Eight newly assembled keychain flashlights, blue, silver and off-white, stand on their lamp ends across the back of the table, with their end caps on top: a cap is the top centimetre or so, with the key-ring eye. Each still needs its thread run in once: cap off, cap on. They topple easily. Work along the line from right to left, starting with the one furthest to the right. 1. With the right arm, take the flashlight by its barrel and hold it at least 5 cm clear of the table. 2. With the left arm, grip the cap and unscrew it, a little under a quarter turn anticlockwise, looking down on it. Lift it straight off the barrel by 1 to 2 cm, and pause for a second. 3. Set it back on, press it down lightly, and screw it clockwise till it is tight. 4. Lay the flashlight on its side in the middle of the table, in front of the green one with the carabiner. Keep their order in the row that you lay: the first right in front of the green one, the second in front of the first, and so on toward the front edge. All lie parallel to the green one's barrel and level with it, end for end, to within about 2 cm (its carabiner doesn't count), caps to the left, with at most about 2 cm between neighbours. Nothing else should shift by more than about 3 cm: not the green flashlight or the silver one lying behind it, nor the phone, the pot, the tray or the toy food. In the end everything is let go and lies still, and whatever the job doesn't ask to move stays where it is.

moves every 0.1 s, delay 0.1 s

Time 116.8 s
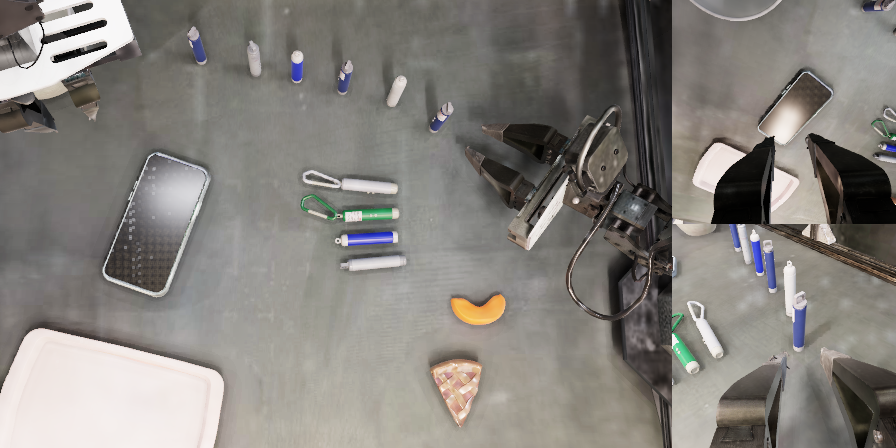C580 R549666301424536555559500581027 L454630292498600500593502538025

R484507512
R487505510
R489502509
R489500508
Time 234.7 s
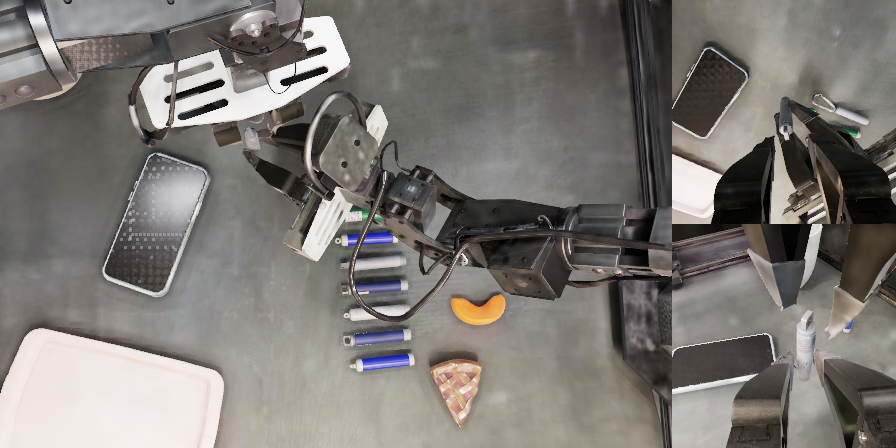C580 R489652293416536541544499590012 L491640293499600501593501538025

L496511501
L496508500
L496505501
L496505501
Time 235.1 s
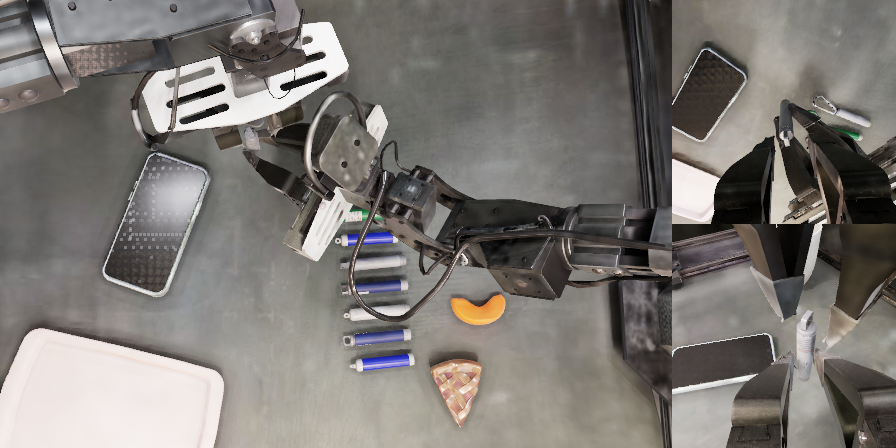C580 R489652293416536541544499590012 L491641293499600501593501538025

L496505500
L496505500
L497504500
L498502501
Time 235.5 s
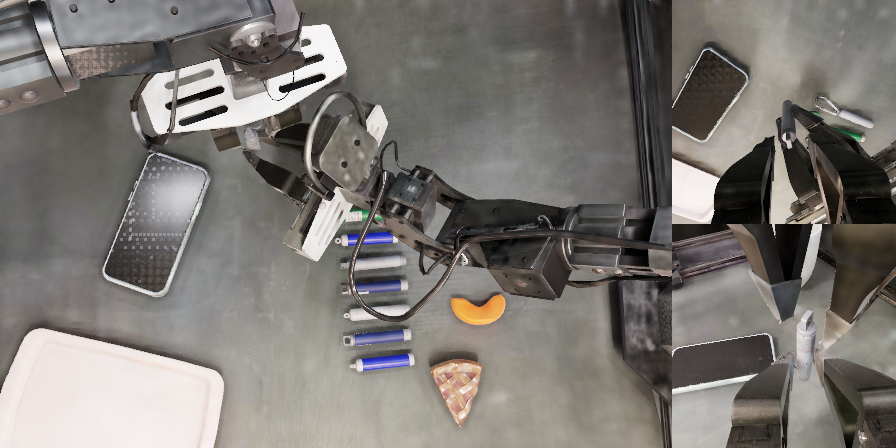C580 R489652293416536541544499590012 L491642292498600501593502538025

hold
hold
hold
L500500500500500500474
L501501500500500500474
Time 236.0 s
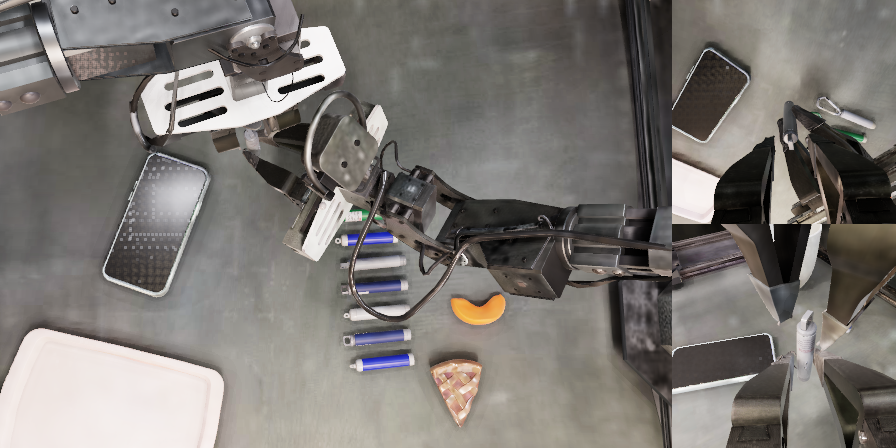C580 R489652293416536541544499590012 L491643292498600501593502538025

L501500500500500500487
L500500500500500500490
L501500500500480500490
L501500500500460499490
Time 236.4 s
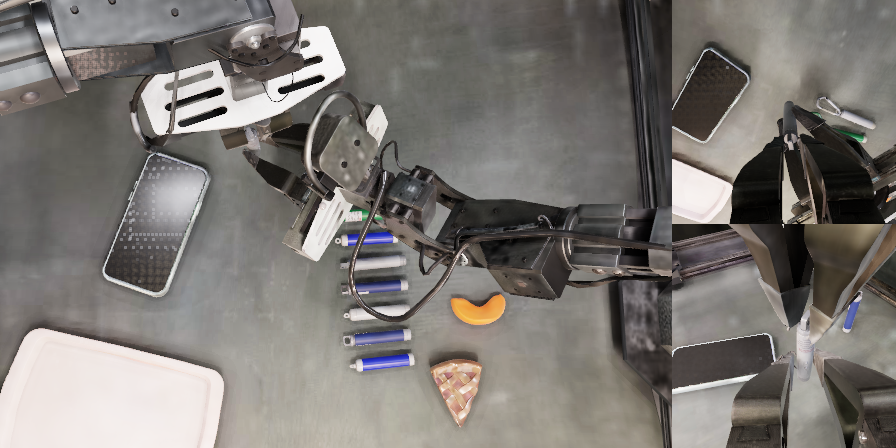C580 R489652293416536541544499590012 L491643292498600501591502541010

L500500500500445499490
L499499500500440500490
R499498500 L499499500500437500490
R498499500 L498498500500437500490
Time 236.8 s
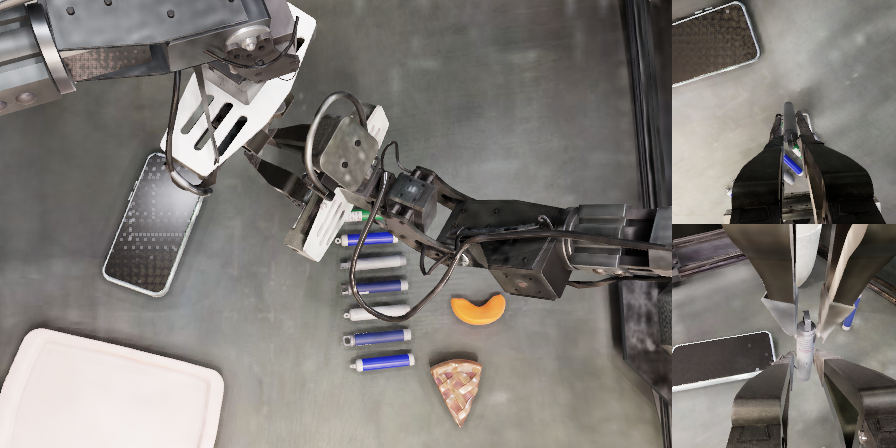C580 R489652293416536541544499590012 L491643292498600500544501590010

L498498500500448499490
L498499500500459500490
L498498500500477500490
L498496499499491500490
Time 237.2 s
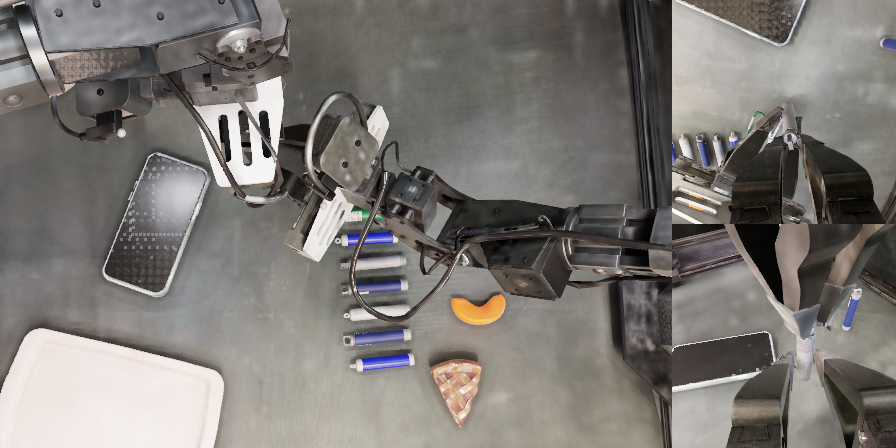C580 R489652293416536541544499590012 L492643293498600500484499599010

L498490499
L499484500
L499485500
R501502501 L501488500
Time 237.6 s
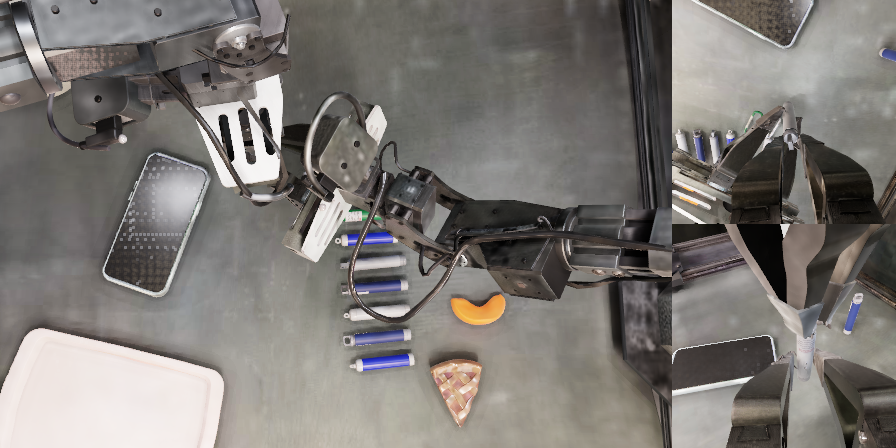C580 R488651293416535541543499590012 L491641292497600500480500598010

R502504501 L502491500
R502503501 L501491500
R502503501 L501491500
R502503501 L502492500
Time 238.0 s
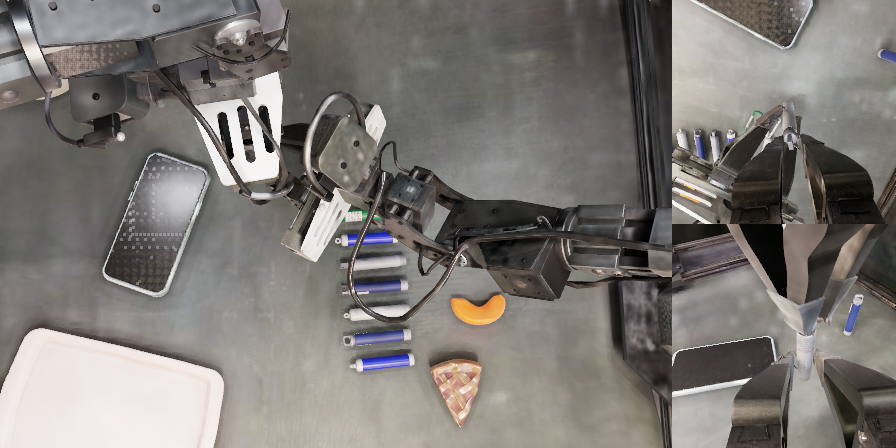C580 R488651293416535541543499590012 L491641292497600499480500598010

R502502501 L502492501
R502502500 L501494500
L501495500
L501497501
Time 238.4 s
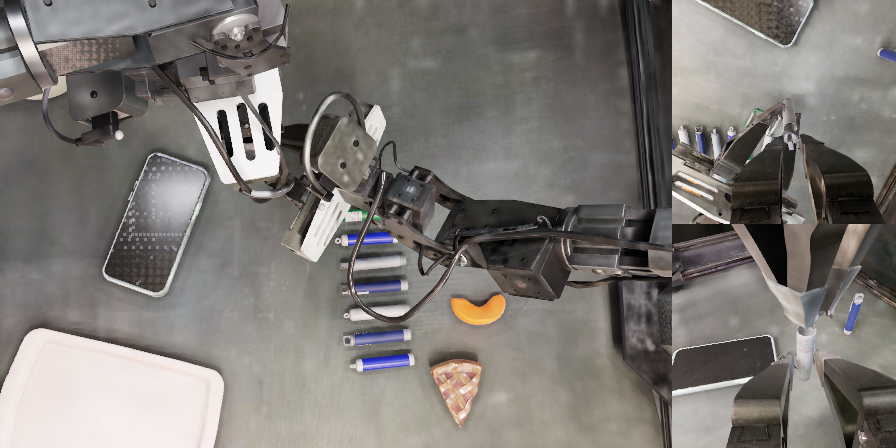C580 R488651293416535541543499590012 L491639292498600499479500598010

hold
R501502500
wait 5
L498504499
L497508499
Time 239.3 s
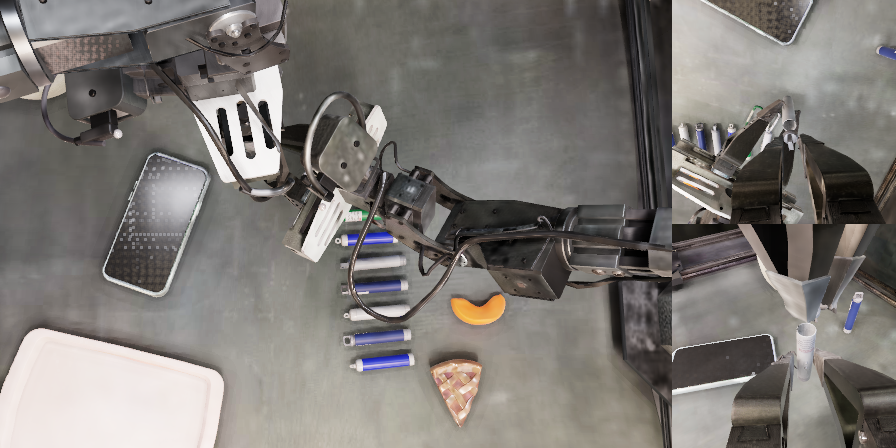C580 R489652293416535541544499590012 L491639292499600500479500598010

L495509498
L495509498
L496510499
L496510499
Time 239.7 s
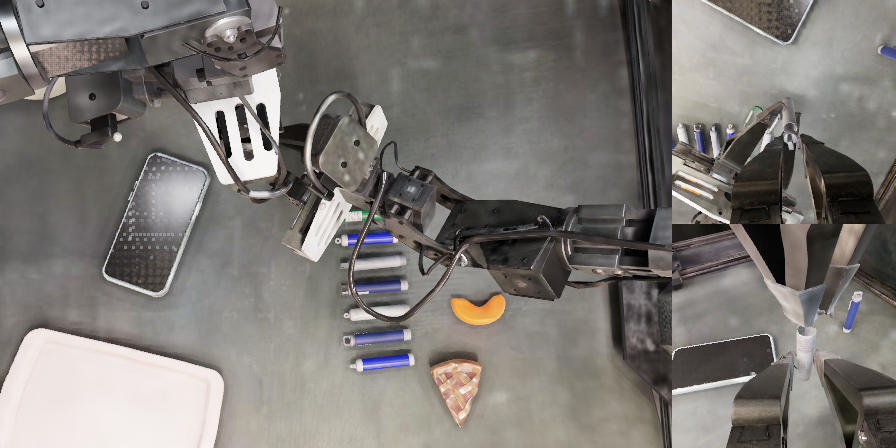C580 R489652293416535541544499590012 L491640293499600500479500598010

L496510499
L497510498
L498511498
L497509498
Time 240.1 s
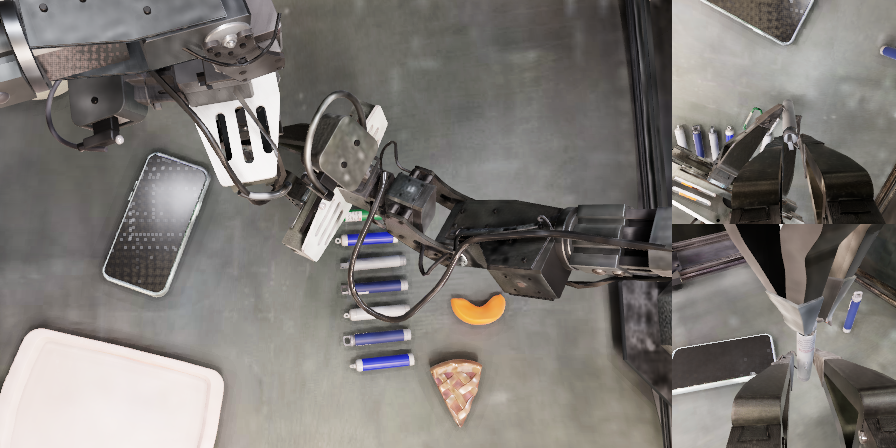C580 R489652293416535541544499590012 L491641293500600500479500598010

L498508498
L498507498
L497508498
L497508498
L497507498
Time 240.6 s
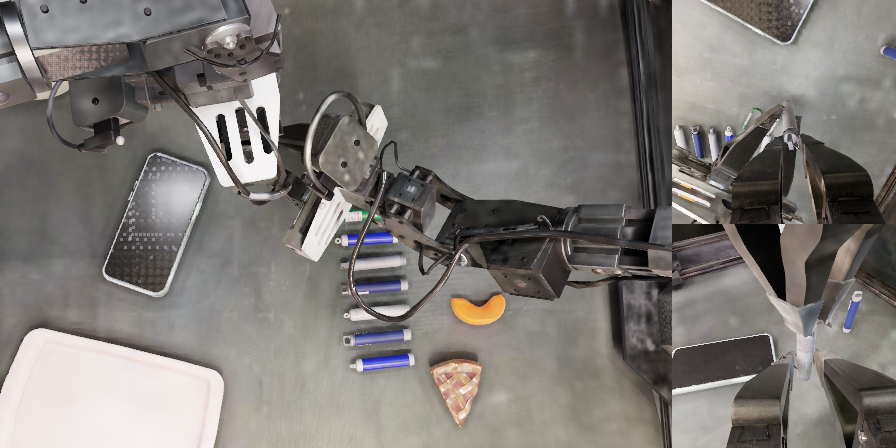C580 R489652293416535541544499590012 L491642293500600500479500598010

L498506498
L498505498
L498506498
L498504499
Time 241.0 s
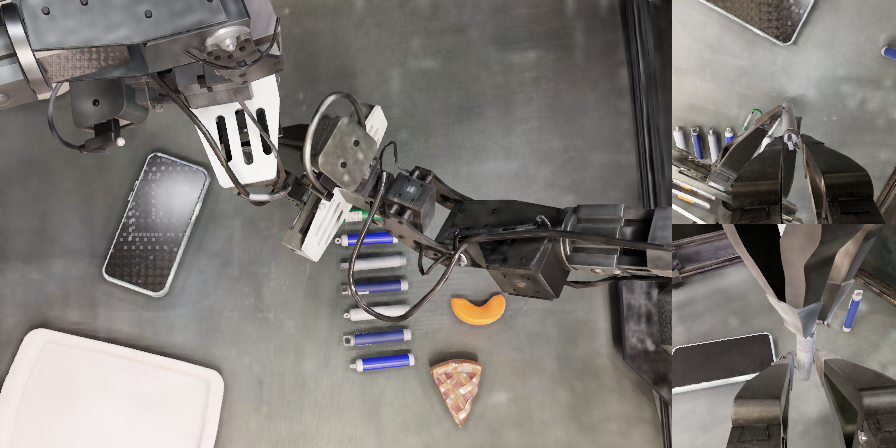C580 R489652293416536541544499590012 L491643293500600500479500598010

R500498500 L499503499
R500498500 L499503499
R500497501 L498503500
R500497501 L499503500
R500497501 L499503500500512502490
R500497501 L499502500500524501490
L499502500500542501490
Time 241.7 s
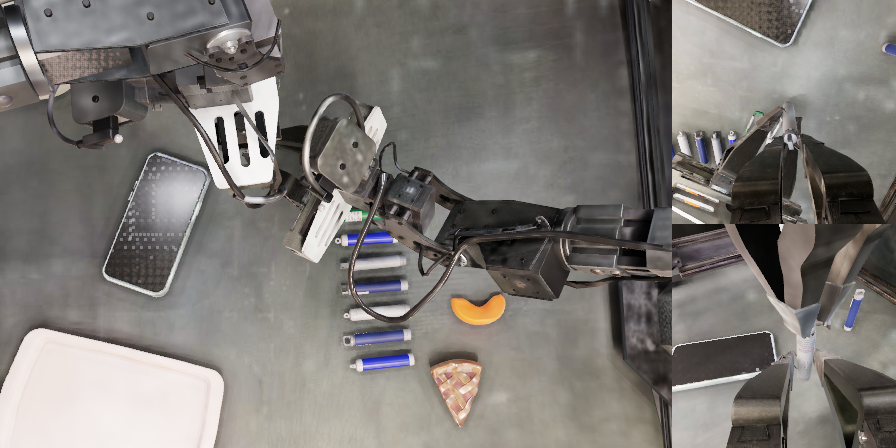C580 R489653293416536541543499590012 L491643292499600500488500599010

R500498501 L500501502501554500490
R500498502 L500501502501560500490
R500497502 L500500502500561501490
R501498502 L501500503500561501490
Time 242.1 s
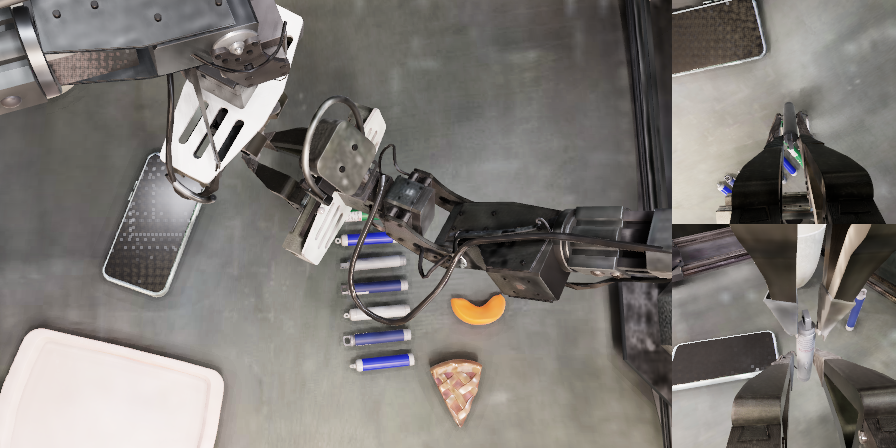C580 R489653292416536540543499590012 L491643292499600500554501584010

R500498501 L501500502500561500490
R500498501 L500500503501548500490
R500498501 L500500502501535500490
R500498501 L500500502501519500490
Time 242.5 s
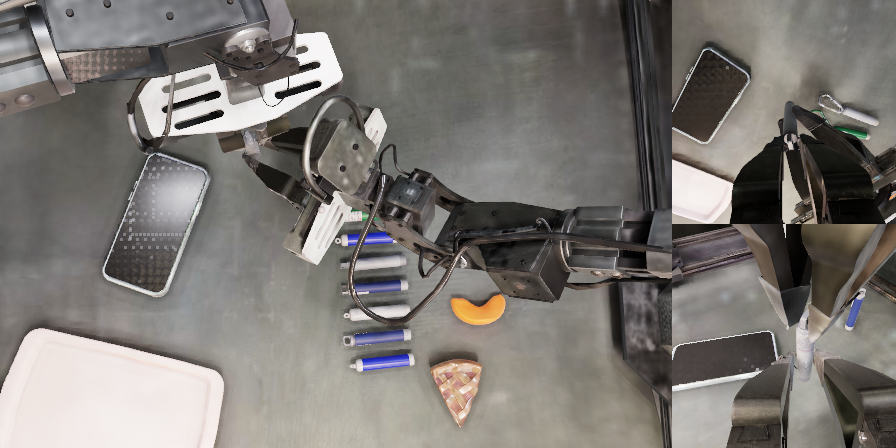C580 R489653292416536541543499590012 L490643292499600500595501531010

R500498501 L501500503501508500490
L501500503
R500498501 L501500503
L501500503
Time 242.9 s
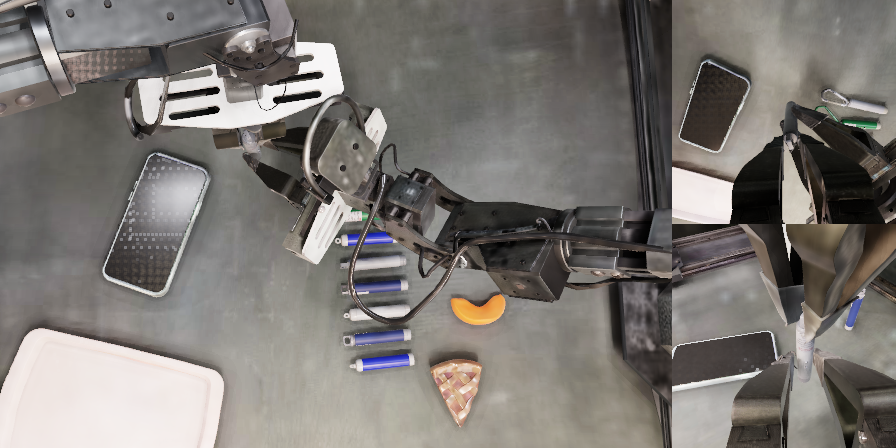C580 R489653293416536541543499590012 L490643292499600500598501521010

L501500503
L501500502
L501500502
L502500502
L501499503
L501499503501506500490
L501499503501511500490
L501500502501509500490
L502500502501505500490
L502500502
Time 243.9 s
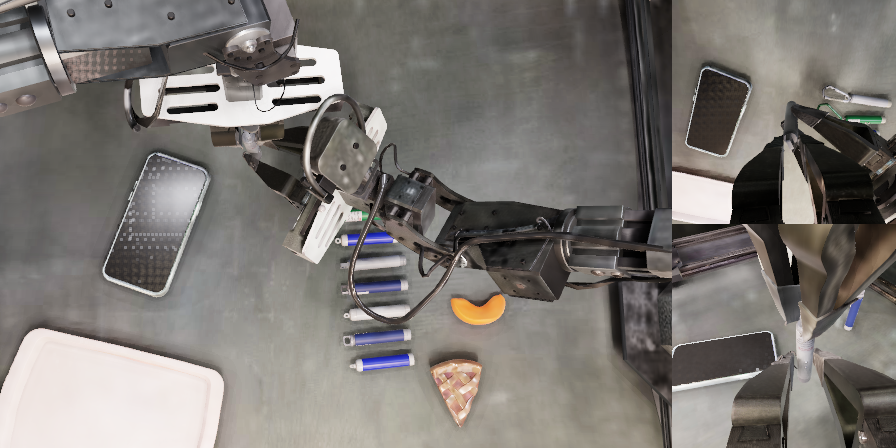C580 R489653293416536541543499590012 L490643292499600500599501513010

L501500503
L501500502
L502500502
L502500502
L501500502
L501501502
L502501502
L501501503
L502501502
L502501502501501500516
L501501502501501500516
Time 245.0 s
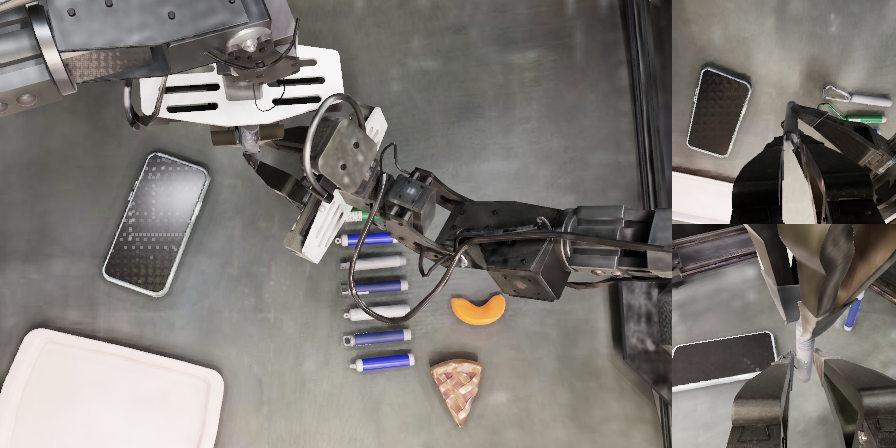C580 R489652293416536541543499590012 L490643292498600500599502512010

L502501502501501500513
R498502497 L503499501
R499512497 L503496501
R500512496 L503496501
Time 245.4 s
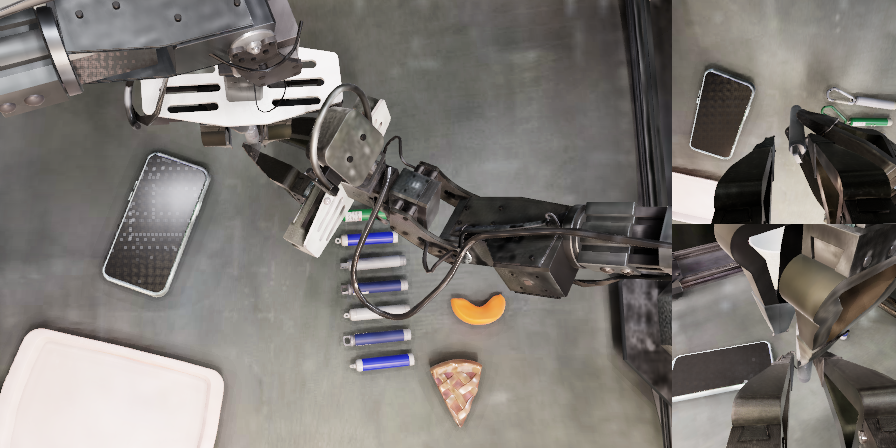C580 R489649294416533542544499590012 L489645292497600500599503512024

R500512497 L503496501
R500510497 L502488500
R499508497 L501480500
R499504497 L489474500500497499500
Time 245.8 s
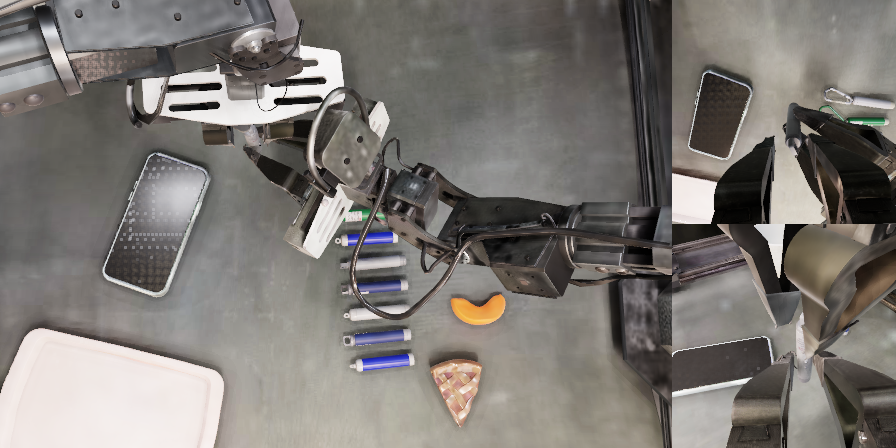C580 R489651294416535542544499590012 L490643293497600500599503512025

R499502497 L478469501500493499500
R500501498 L479473501500494498500
R506502490496497496490 L472482502500492499500
R512505481493494492490 L463488502500491500500
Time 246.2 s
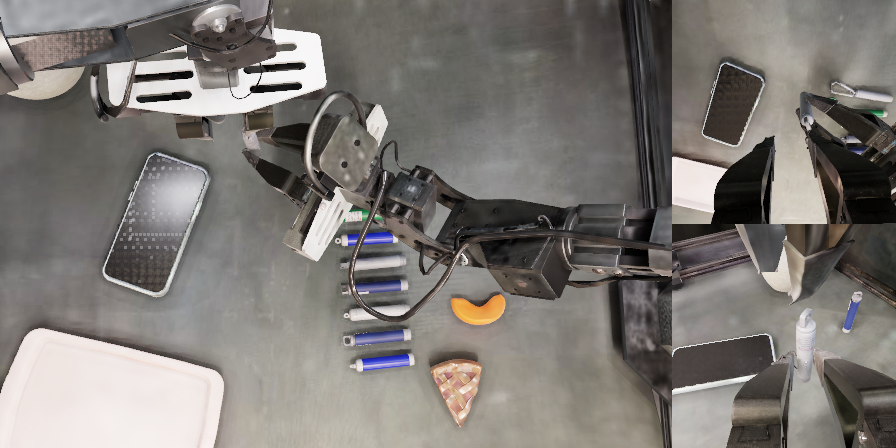C580 R489652293416536541543499590012 L485636292498600500599502515025

R514502478491493491490 L461490502500491500500
R516501475491493490490 L459491503500490499500
R519502473491493489490 L457492503500490500500
R519503474492493490490 L460493503500491500500
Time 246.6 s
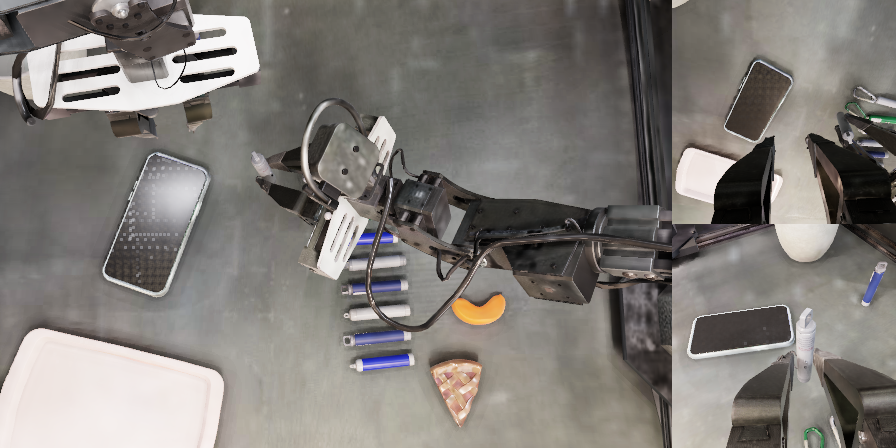C580 R493654286418550530536504593012 L473633291498600500597502524025

R519503473492493489490 L459493502500490500500
R519504473492493488490 L457493502500490500500
R518503474493493488490 L459493502500491500500
R521504471493492486490 L474497502500493500500
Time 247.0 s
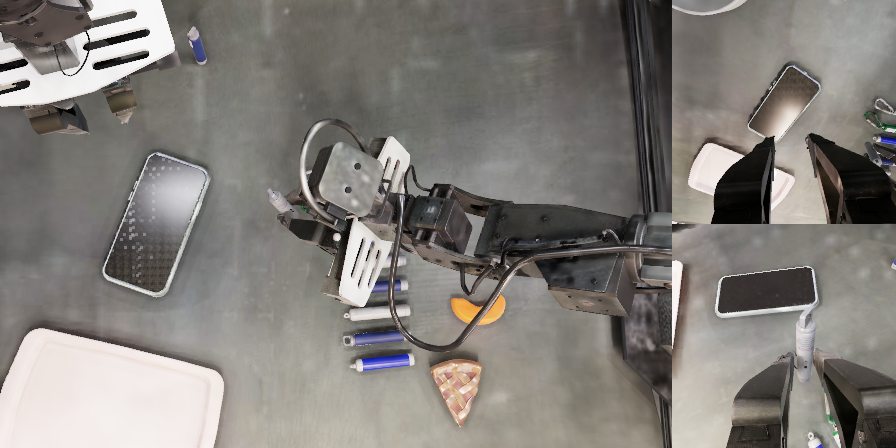C580 R498656276424563517529509595012 L459630292499600500594501533025

R523505466492491484490 L487500501500496501500
R516501476494493489490 L494502500
R515500475494493489490 L496502500
R516500472494493486490 L496502500
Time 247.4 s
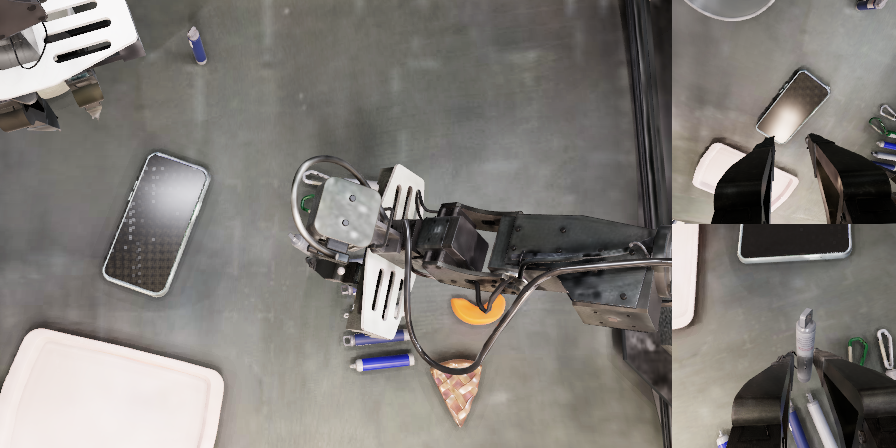C580 R505659267436577505522512597012 L455629292499600501593501536025

R520501466495491482490 L496502500
R521500465496489481490 L497501500
R521501466497489480490 L498501501
R520501467498490480490
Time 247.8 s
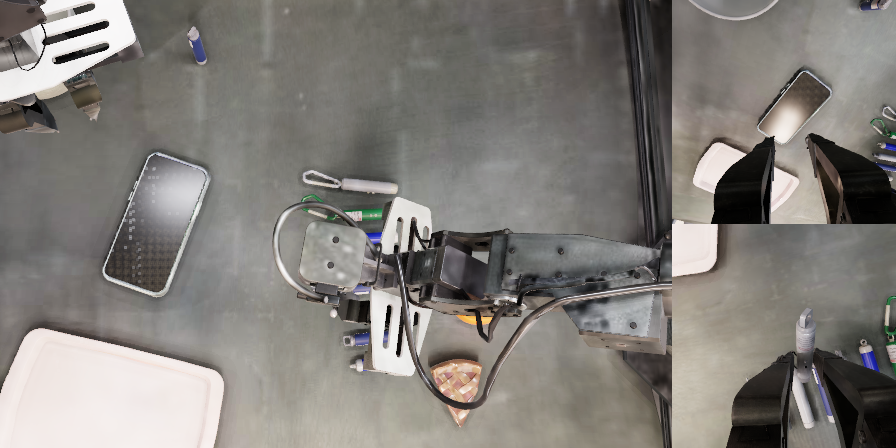C580 R512661255455589494514514598012 L455630292498600501593501537025

R520503468499490480490
R521505469500490479490
R520505471501490479490
R520506471502490479490
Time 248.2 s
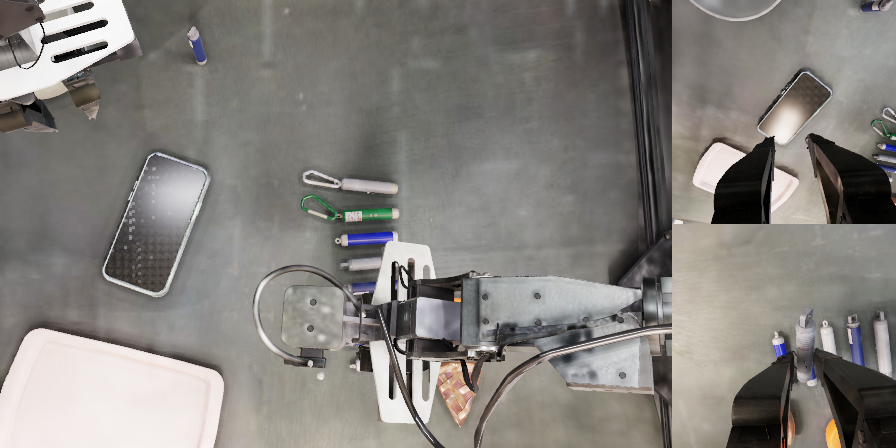C580 R519662244479597489505512599012 L455630292498600501593502538025

R519509473503490479490
R517511475504491478490
R514516481506493478490
R511518486506494479490
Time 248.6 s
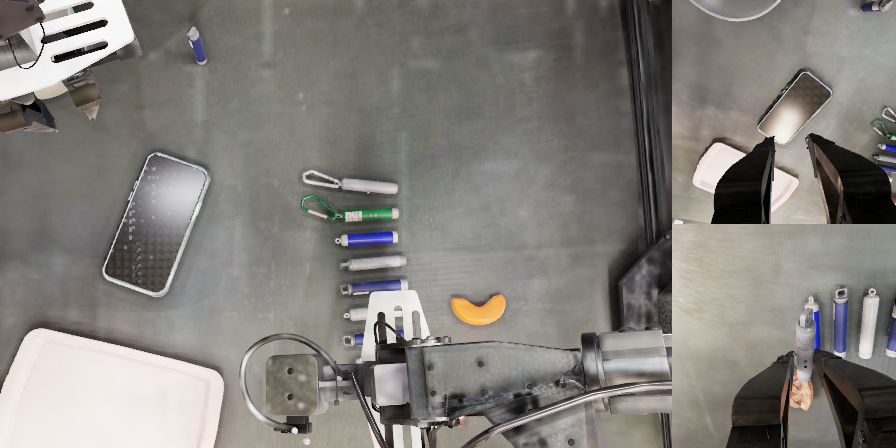C580 R525665235506600492495508600012 L455630292498600501593502538025

R508513492504496485490
R505511496504498488490
R503511499504499489490
R503512499504499490490
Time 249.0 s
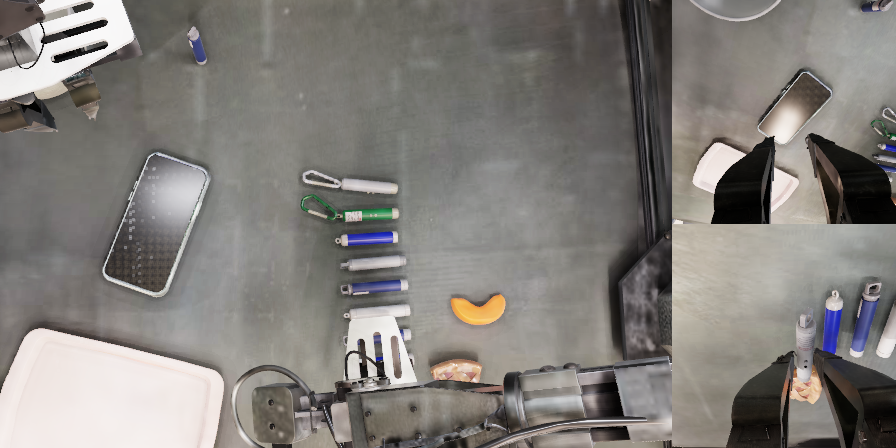C580 R527671232524597499492503600012 L455630292498600501593502538025

R503510499503500491490
R502506499502500493490
R501505499501500496490
R501506499
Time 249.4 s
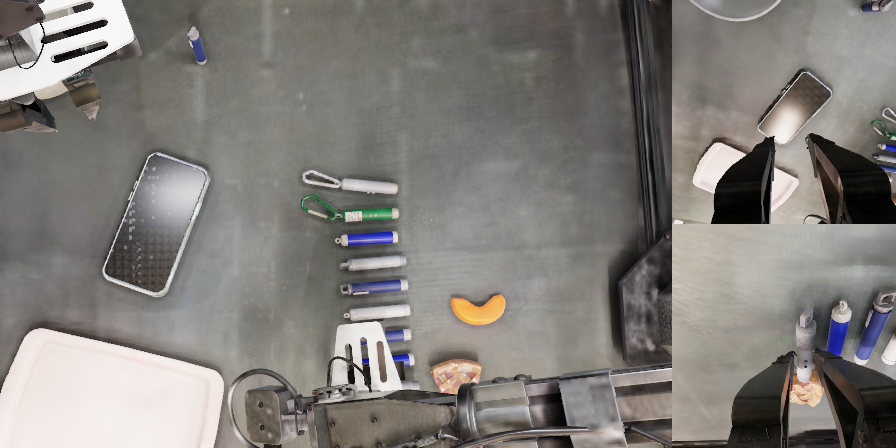C580 R528674232533594502491501600012 L455630292498600501593502538025

R501507499
R501506499
R501503500
hold
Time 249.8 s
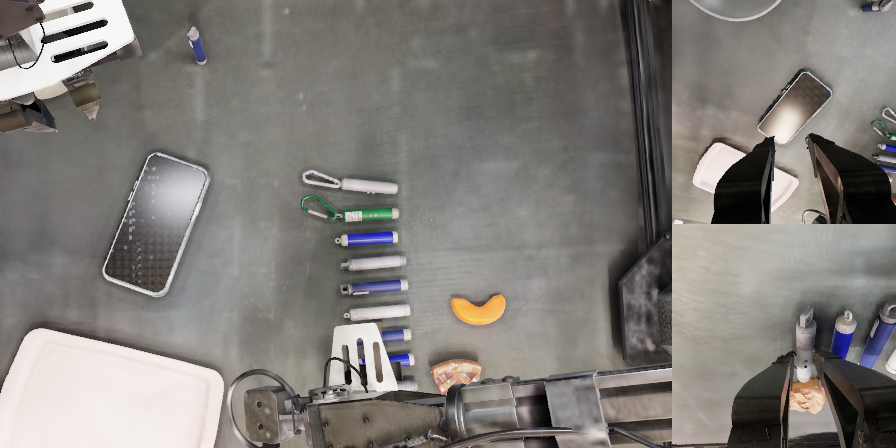C580 R528677232534594502491501600012 L455630292498600501593502538025

R502499500
R503500500
R503499500
R502500500
R503500500
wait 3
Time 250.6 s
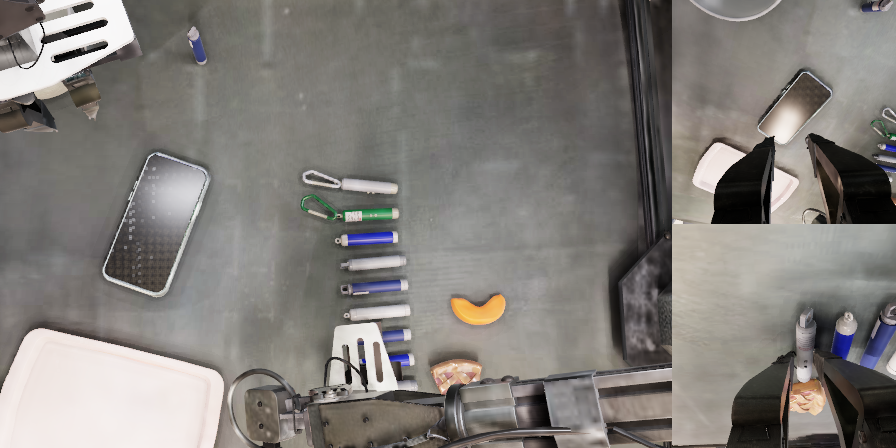C580 R528677232534594502491501600012 L455630292498600501593502538025

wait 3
R500499499500500501514
R500500499500500501507
R498483500499500506500
R497467502498500512500
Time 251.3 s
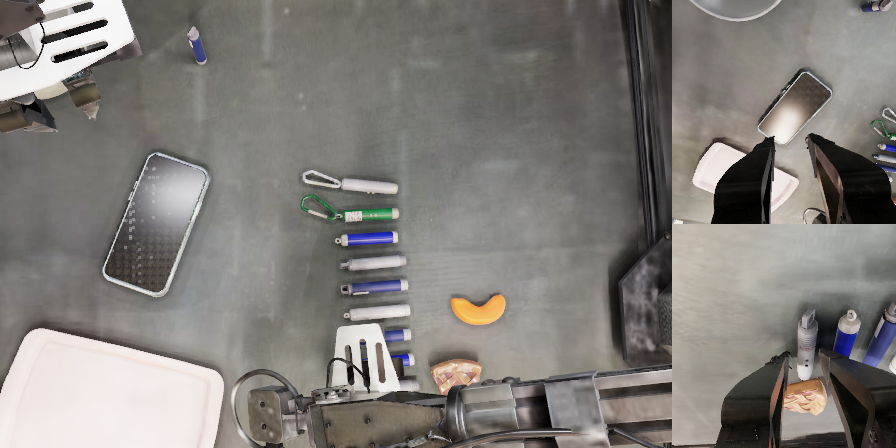C580 R529677232534594502491501600019 L455630292498600501593502538025

R492463508497502518500
R489467514497504521500
R485480526497508522500
R481487536498510521500
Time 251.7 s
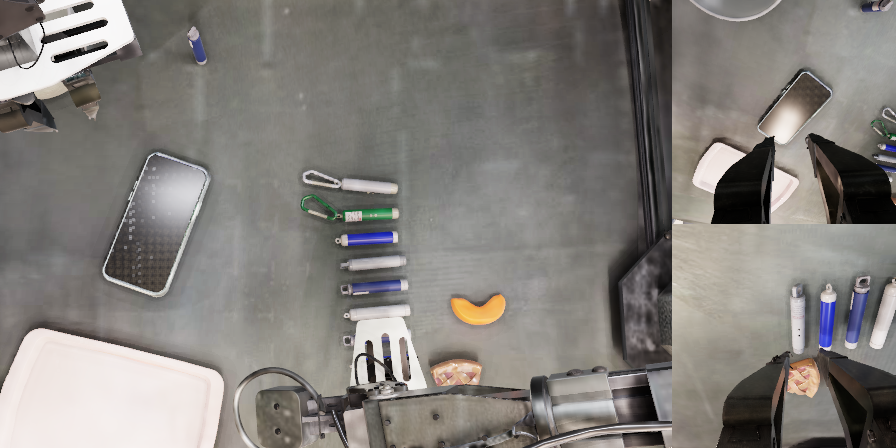C580 R527666233514599499493502600019 L455630292498600501593502538025

R478495542499511520500
R478499543500511519500
R484501532500508514500
R484501533501507514500
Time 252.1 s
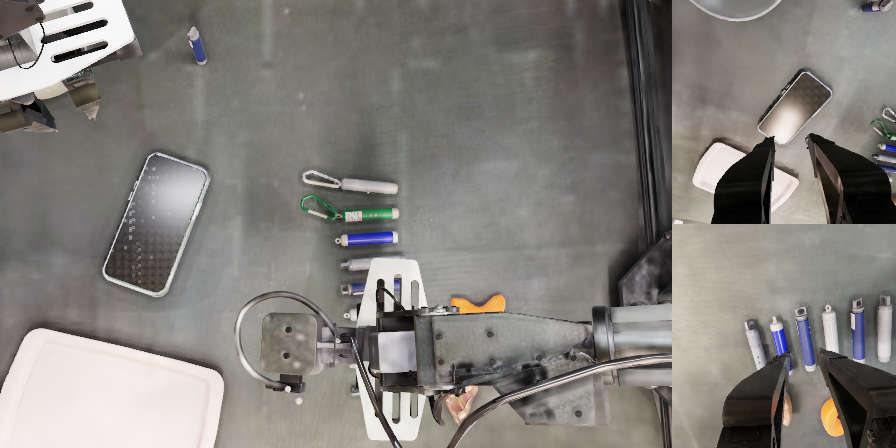C580 R520664246491600496505504600019 L455630292498600501593502538025

R482501535501508515500
R484500532501507513500
R484500535502508513500
R482501538503508515500
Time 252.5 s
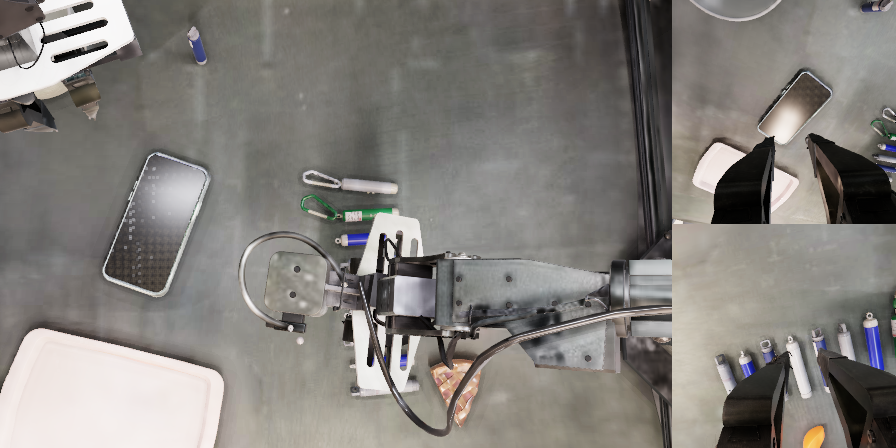C580 R515664255475597499513505599019 L455630292498600501593502538025

R483500534503507514500
R483501537503507514500
R481501540504507515500
R482500537504507513500
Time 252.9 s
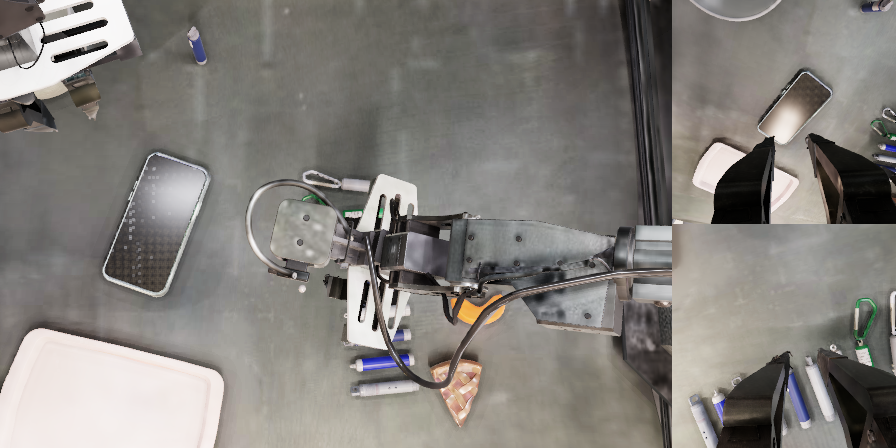C580 R509664266459591504520505598019 L455630292498600501593502538025

R484503539504507512500
R483506540505507513500
R483507538504507512500
R483507541505507513500
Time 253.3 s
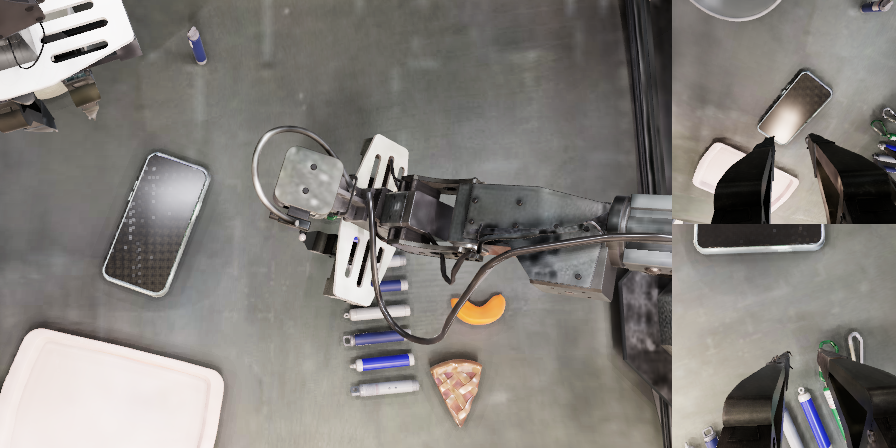C580 R503663277445583511526504596019 L455630292498600501593502538025

R484507542505507513500
R484506541505506512500
R484506541506506512500
R483506543506507513500
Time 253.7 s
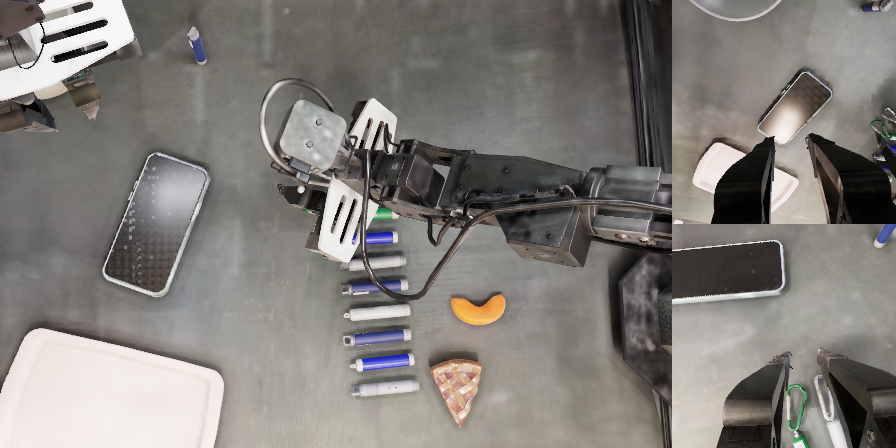C580 R497664289434573520532503595019 L455630292498600501593502538025

R481503542506506514500
R480501544508505514500
R480500544509505514500
R481500542508505513500
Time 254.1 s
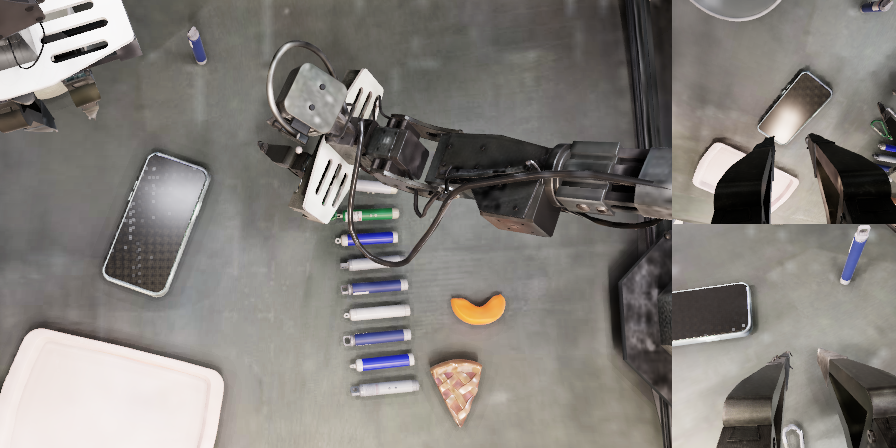C580 R491665301425560529538502593019 L455630292498600501593502538025

R484500538507505512500
R486500533506504511500
R489501529506504509500
R491499525505503507500
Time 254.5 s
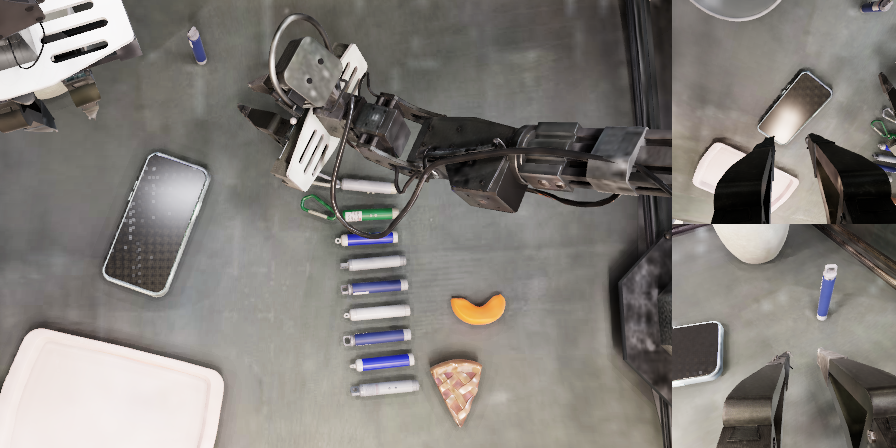C580 R486665311420547536542501591019 L455630292498600501593502538025

R493500521504503506500
R495499518503502505500
R495500516503502504500
R496499516503502504500
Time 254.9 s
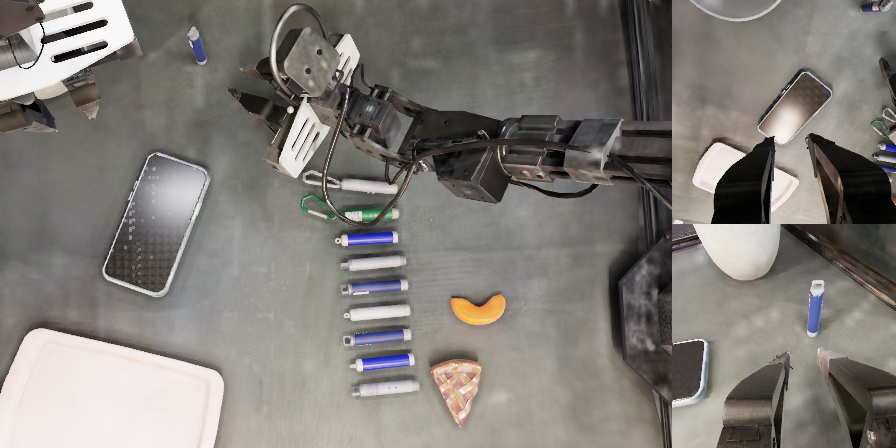C580 R484665315418541539543500590019 L455630292498600501593502538025

R496500516503502504500
R496499517503502504500
R496499516503502504500
R498499514502502503500
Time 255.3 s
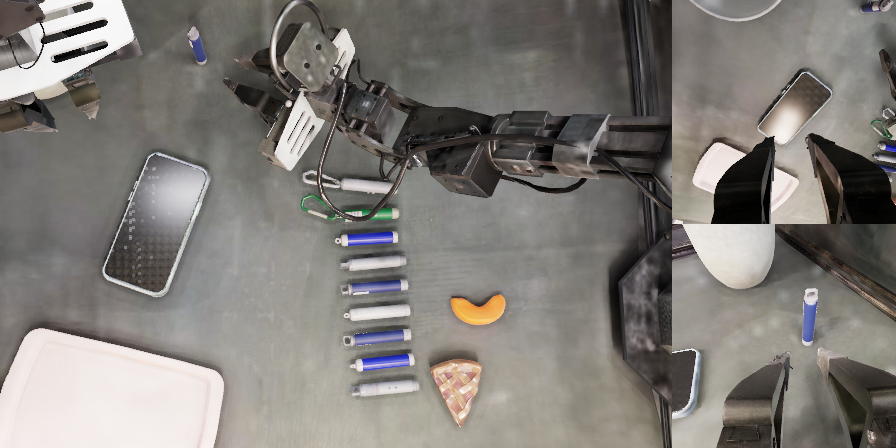C580 R482665318417537541544500590019 L455630292498600501593502538025

R499500511
R500500509
R500500509
R500500509
R500499509
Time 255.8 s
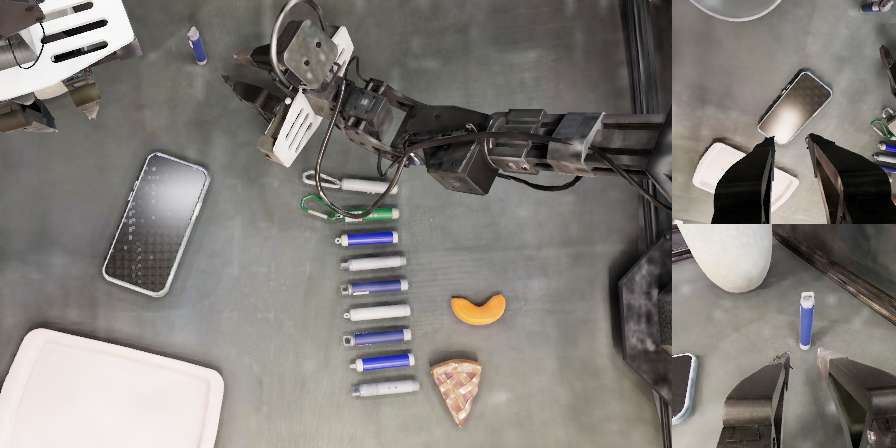C580 R482665319417536542545500590019 L455630292498600501593502538025

R500499507
R500499505
hold
hold
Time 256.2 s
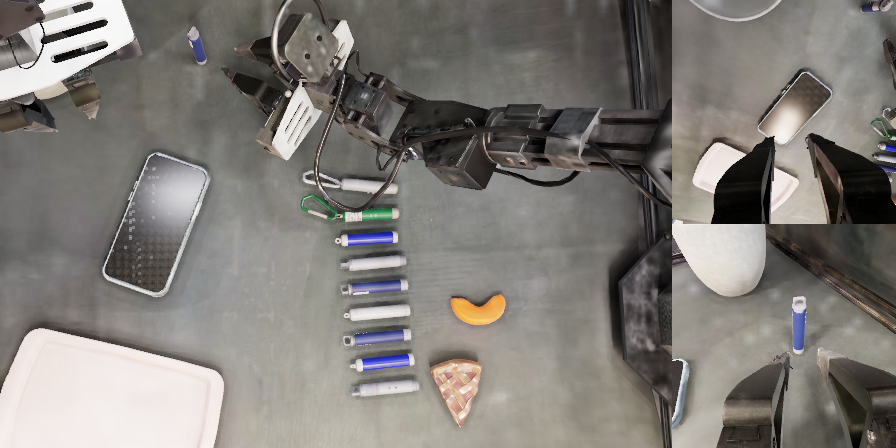C580 R482665321417535543546500589019 L455630292498600501593502538025

hold
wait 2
R492505504500499500513
R486509507500499500513
R484510509500500500508
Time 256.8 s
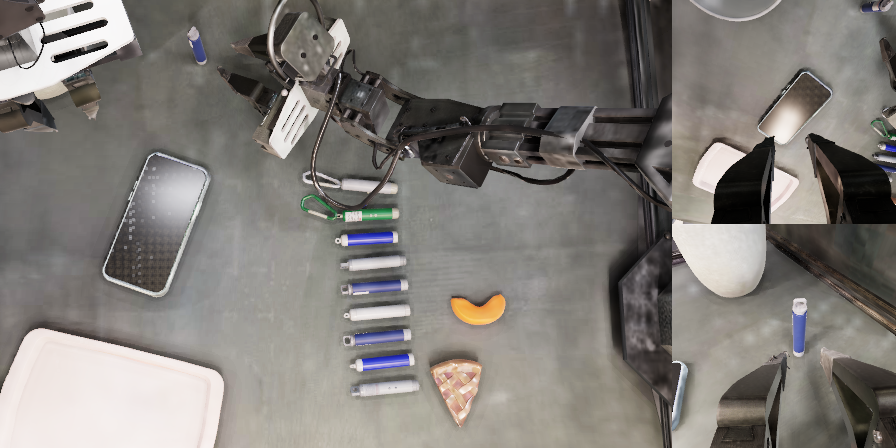C580 R480666322416535542545499589027 L455630292498600501593502538025

R486509508
R489506505
R490503504
R491502503
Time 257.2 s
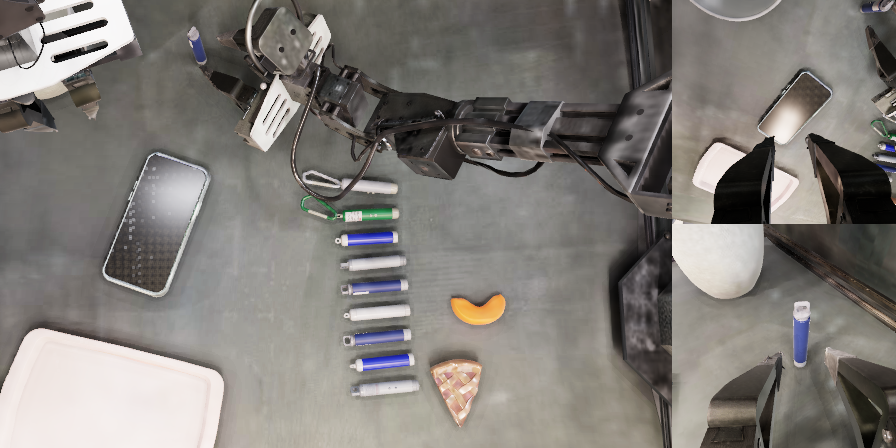C580 R476669324416535543545499589031 L455630292498600501593502538025

R492501504
R492500504
R492500504
R492500502
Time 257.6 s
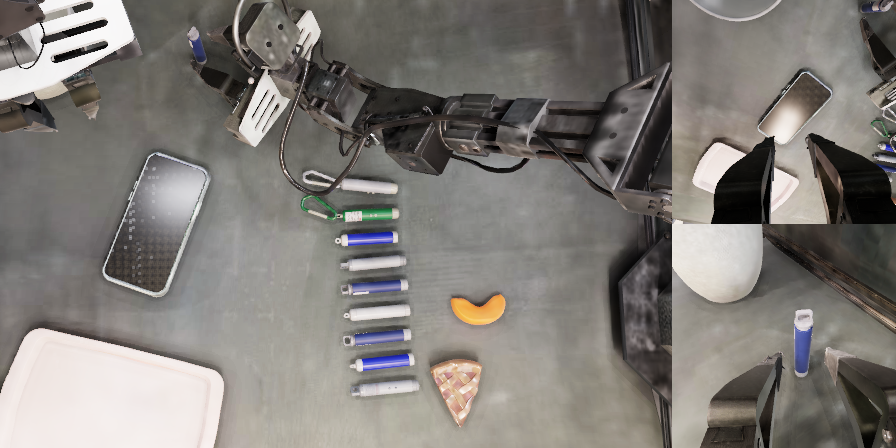C580 R473670326417535543545500589031 L455630292498600501593502538025

R495500501
R498499501
R499498501
R499497500
